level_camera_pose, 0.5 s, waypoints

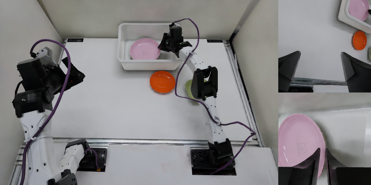R 137 817 755, -31 58 75, 91 40 7, 12. L -271 581 363, 7 59 81, 89 -41 22, 87. Camera 877, 0 89 46, 100 0 0
R534704439469558575591540507012 L432645341507559581589459522087

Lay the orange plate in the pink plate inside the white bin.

R535705439469559574591540506017
